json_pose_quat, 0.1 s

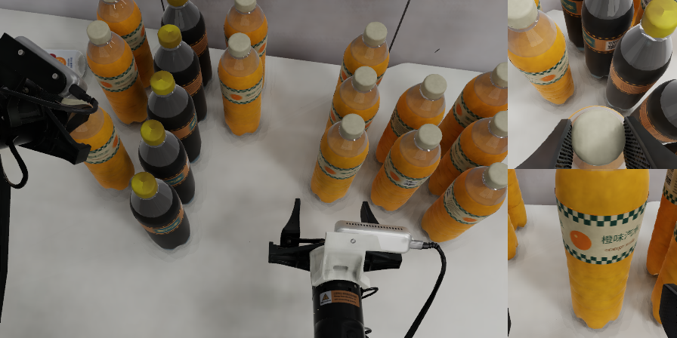R 307 -102 152, 92 10 -38, 10 -99 0, 84. L 353 235 268, 60 -30 -75, -44 -90 1, 29. Camera 80 -32 865, 35 6 -93, 15 -99 0
{"right": {"position": [0.307, -0.102, 0.152], "rotation": [0.029, -0.829, -0.044, -0.557], "gripper": 0.084}, "left": {"position": [0.353, 0.235, 0.268], "rotation": [0.083, 0.911, -0.209, 0.346], "gripper": 0.029}}

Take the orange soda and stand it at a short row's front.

{"right": {"position": [0.317, -0.102, 0.155], "rotation": [0.002, -0.825, -0.013, -0.565], "gripper": 0.083}, "left": {"position": [0.387, 0.234, 0.256], "rotation": [0.070, 0.919, -0.182, 0.344], "gripper": 0.016}}
